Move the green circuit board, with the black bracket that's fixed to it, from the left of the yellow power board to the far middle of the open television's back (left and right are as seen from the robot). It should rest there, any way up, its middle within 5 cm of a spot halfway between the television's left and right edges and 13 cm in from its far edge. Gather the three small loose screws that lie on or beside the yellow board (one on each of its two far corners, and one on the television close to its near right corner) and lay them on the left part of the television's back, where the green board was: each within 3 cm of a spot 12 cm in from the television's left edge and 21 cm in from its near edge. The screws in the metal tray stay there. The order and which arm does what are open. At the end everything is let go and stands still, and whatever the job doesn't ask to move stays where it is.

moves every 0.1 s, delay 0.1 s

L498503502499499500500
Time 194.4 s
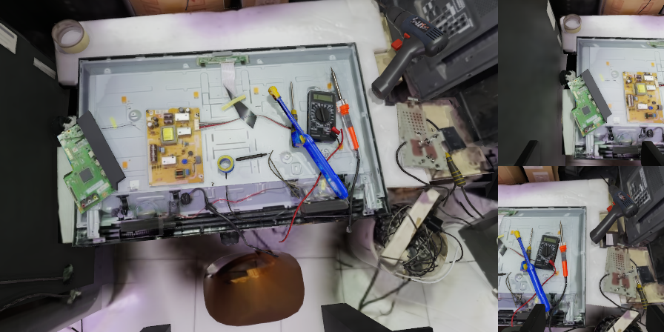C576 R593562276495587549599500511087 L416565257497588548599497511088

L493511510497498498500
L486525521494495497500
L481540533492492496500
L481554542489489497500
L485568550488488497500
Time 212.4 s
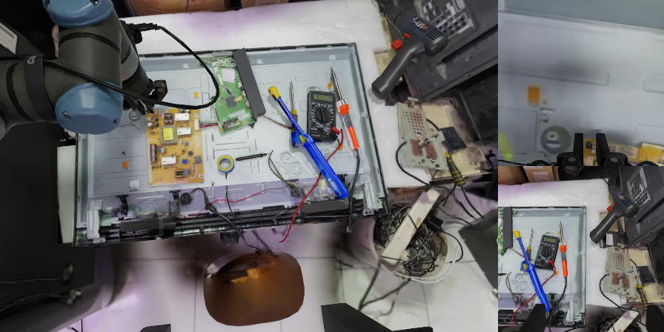C576 R593562276495587549599500511087 L448659321500600500597500522015

L500502499
L500501499500500500485
L500501500500500500485
L500501500500500500487
L500501500500500500494
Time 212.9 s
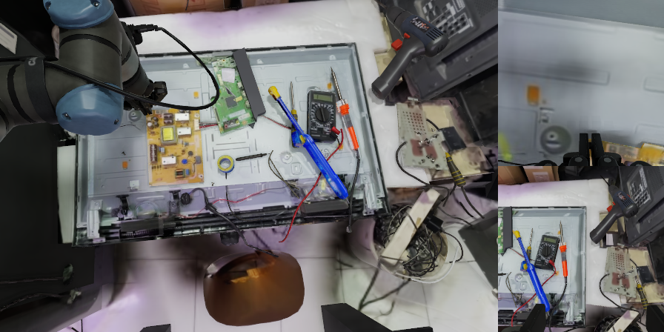C576 R593562276495587549599500511087 L448659321500600500597500522006

L500501500500500500494
L500501500500500500494
L500493500
L500485500
L496477494
L492475490
L492483491
L496493496
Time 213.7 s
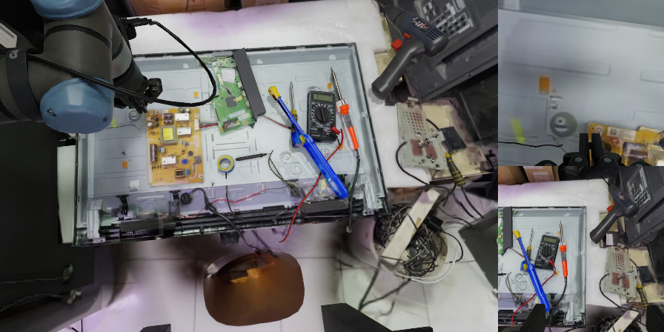C576 R593562276495587549599500511087 L447654319500600500597500522006

hold
hold
L489502489
L469508464
L454513439
L459512442
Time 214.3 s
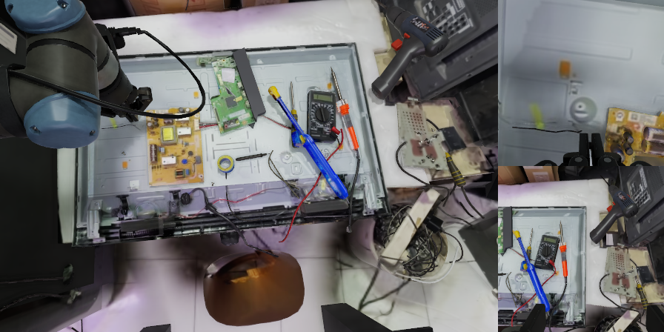C576 R593562276495587549599500511087 L443653314500600500597500522006

L479506468
L494501492
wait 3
L499504500
L499508500
L500512500
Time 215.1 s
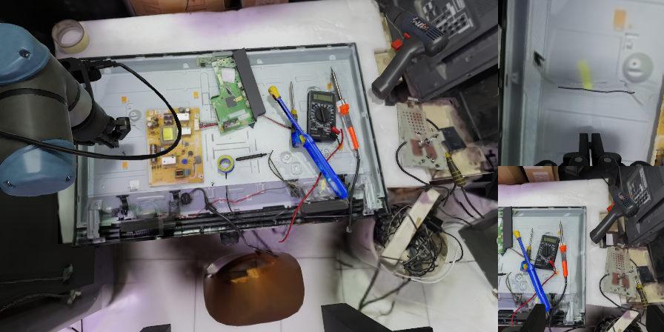C576 R593562276495587549599500511087 L432656300500600500597500522006

L500512499
L500509499
L500506499
L500503499499500500514
L500503499499500500509
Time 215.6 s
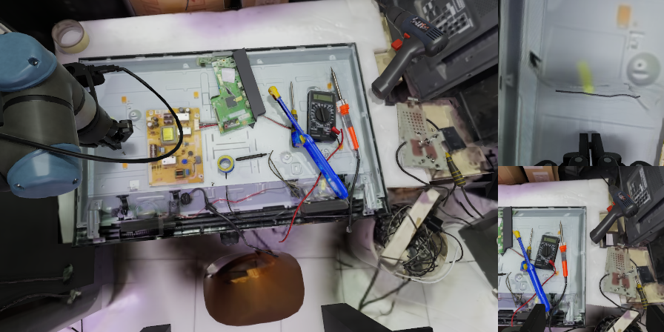C576 R593562276495587549599500511087 L432660300500600500597500522006

L500502499499500500509
hold
hold
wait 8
L500492500
L500484500
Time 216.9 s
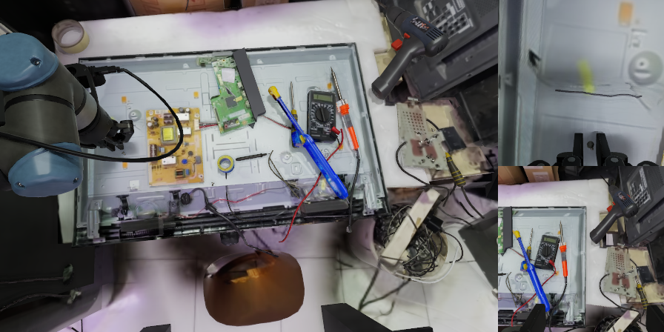C576 R593562276495587549599500511087 L432661299500600499597500522015

L509466497501497500500
L518455494501494500500
L526459491501494500500
L528471490500496500500
L529481489500497500500
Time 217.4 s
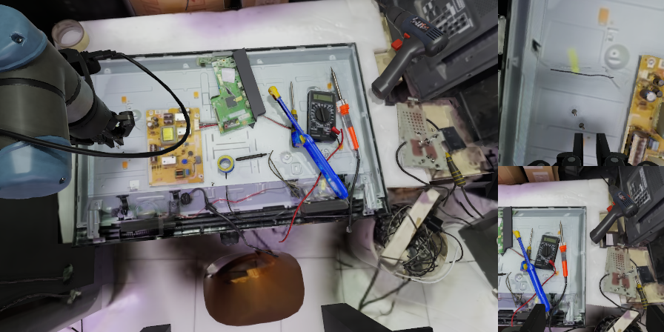C576 R593562276495587549599500511087 L439646297500600500596500528015

L530481488500496500500
L519487493
L509494496
hold
hold
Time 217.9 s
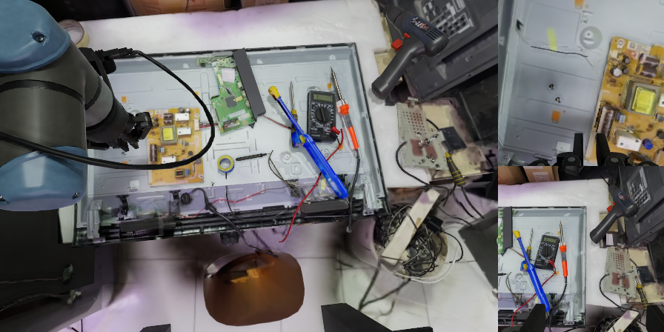C576 R593562276495587549599500511087 L447641294500600500595500532015

hold
L506502499
L521507496500497500500
L542515490500494500500
L560522483500491500500
L570525477500490500500
L572525473500489500500
L566524470500489500500
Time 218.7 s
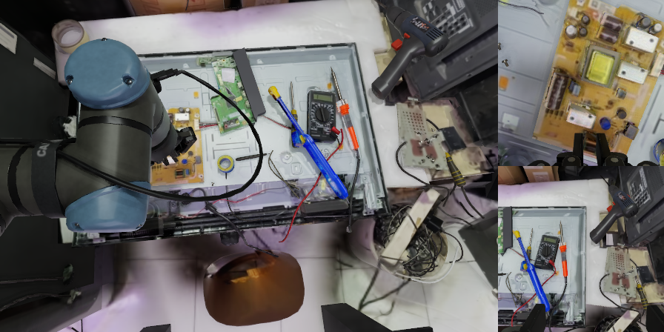C576 R593562276495587549599500511087 L469648287500600500591500542015

L553520472500491500500
L534513480500494500500
L515506491
L504502498
hold
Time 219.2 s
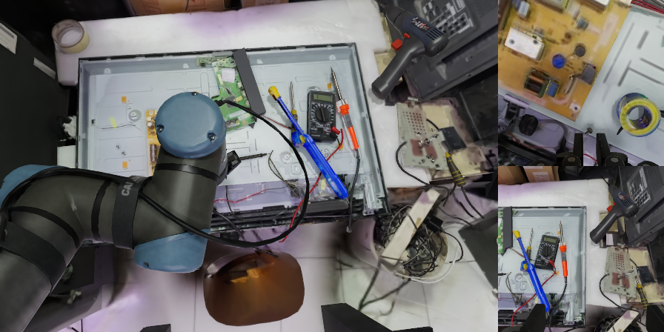C576 R593562276495587549599500511087 L487655278500600500586500551015

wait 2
L500505500
L500508501
L500513500
L500514500
L500513499
L500511500
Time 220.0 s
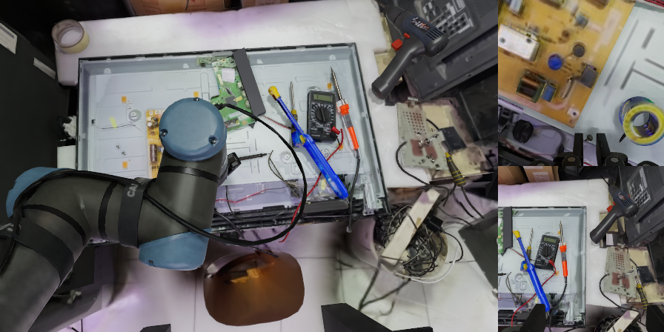C576 R593562276495587549599500511087 L487659279500600500586500551015

L500507500
L500505500
L500502499
hold
L500501499500500500485
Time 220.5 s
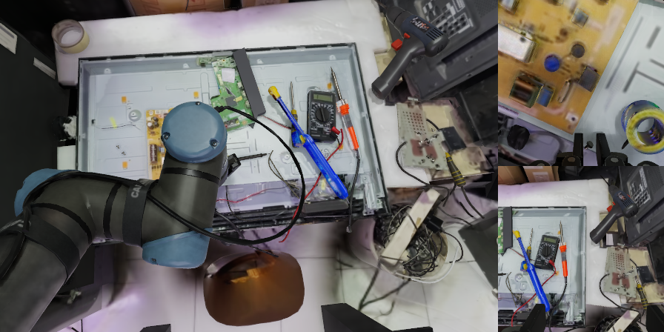C576 R593562276495587549599500511087 L487661279500600500586500551015

L500501500500500500485
L500501500500500500487
L500501499500500500494
L500501499500500500494
L500501499499500500494
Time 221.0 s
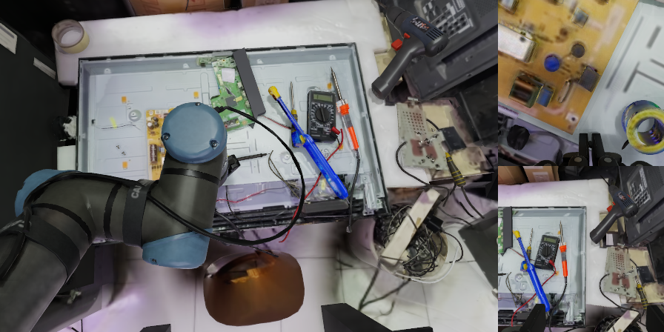C576 R593562276495587549599500511087 L487661279500600500586500551007

L500492499
L500484499
L494474503500503500494
L489470506501505500494
L477470511501507500494
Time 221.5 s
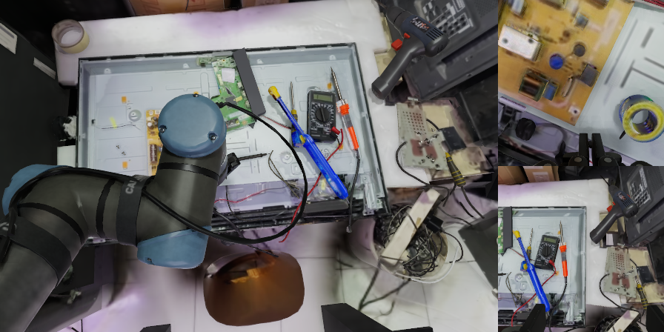C576 R593562276495587549599500511087 L486656279500600499587501550007

L469473514501507500494
L476484511500505500494
L489492505
hold
hold
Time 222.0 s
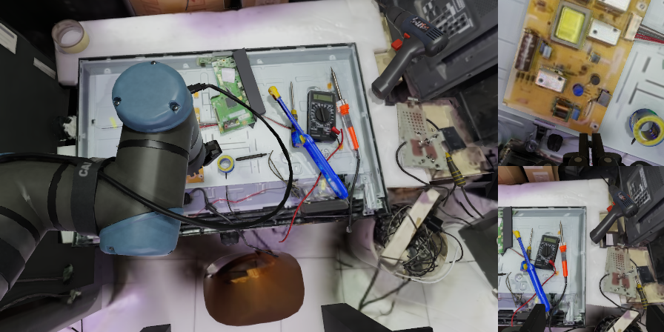C576 R593562276495587549599500511087 L478648283500600500590500543006

hold
L492501506
L471504519500504500494
L442510534500509500494
L419514542500512500494
L409516540500513500494
L416515531500511500494
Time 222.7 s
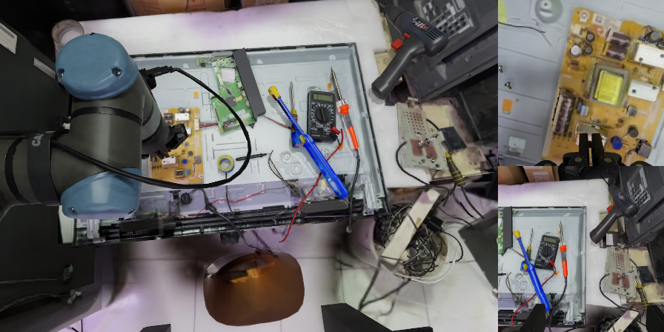C576 R593562276495587549599500511087 L461650292500600500594500535006

L440511519500508500494
L471506508500503500494
L492502502
hold
hold
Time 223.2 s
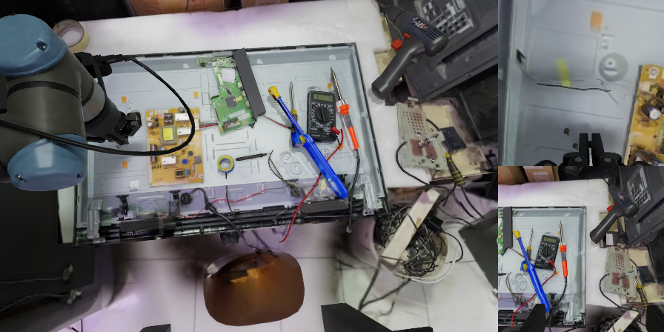C576 R593562276495587549599500511087 L438654301500600500597500525006

hold
L499506500
L499510500
L500514500
L500513500
L500512500
L500509499
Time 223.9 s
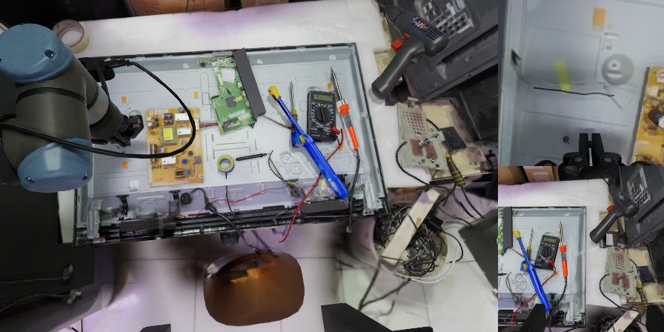C576 R593562276495587549599500511087 L438658301500600500597500525006

L500506499
L500504499
L500502500500500500514
L500501500500500500507
L500501500500500500507
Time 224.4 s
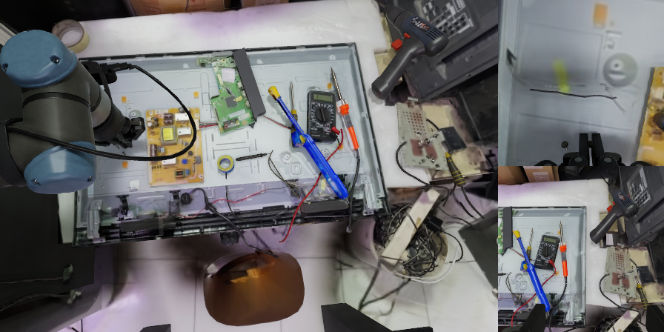C576 R593562276495587549599500511087 L438661301500600500597500525006

hold
L500492500
L500484499
L499465496500501500540
L499453492500501500540
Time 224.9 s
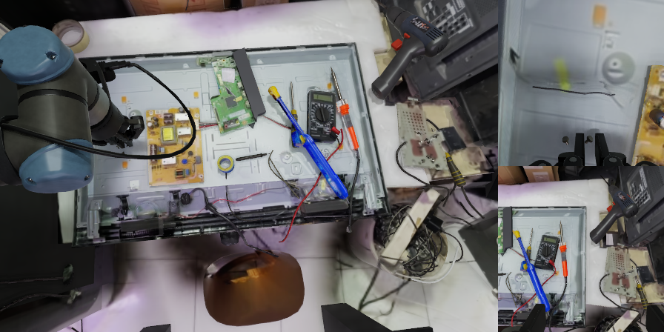C576 R593562276495587549599500511087 L438658300500600500597500525014

L496442484500500500540
L494441477500500500540
L493445472501500500540
L493449471501500500537
L496470481501500500525
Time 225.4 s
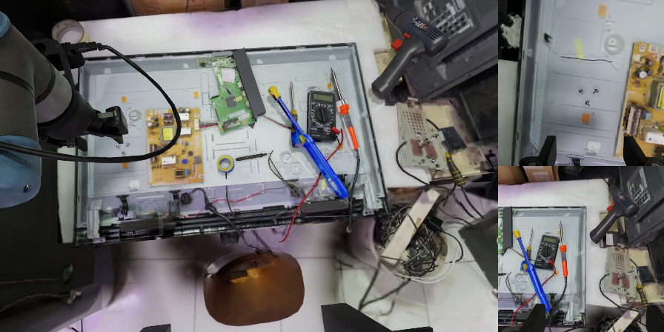C576 R593562276495587549599500511087 L436634292500600500597500524068

L498486491500500500514
hold
hold
hold
hold
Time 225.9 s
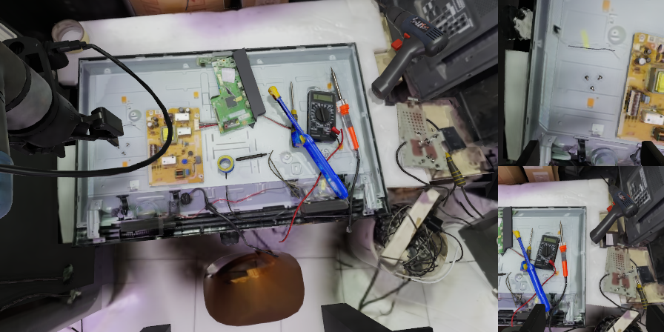C576 R593562276495587549599500511087 L435629288500600500597500525088

hold
hold
hold
hold
hold
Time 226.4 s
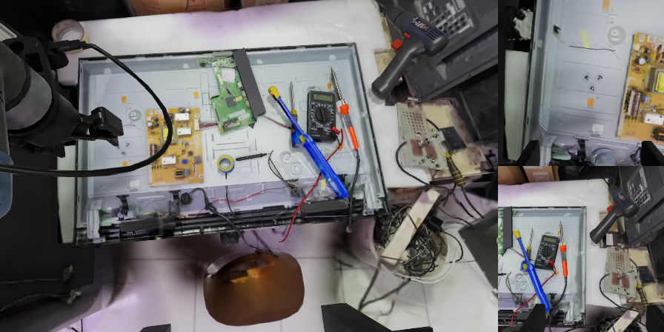C576 R593562276495587549599500511087 L435628288500600500597500524088

hold
hold
hold
hold
hold
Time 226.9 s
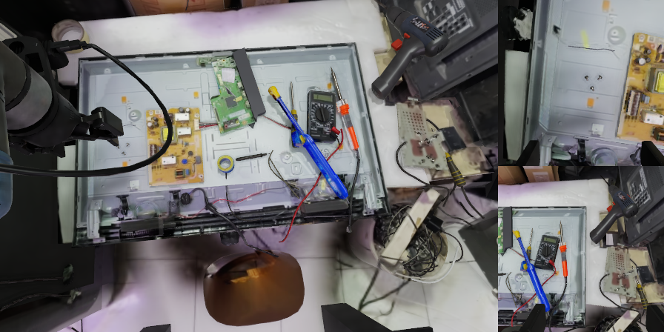C576 R593562276495587549599500511087 L435628288500600500597500524088

done
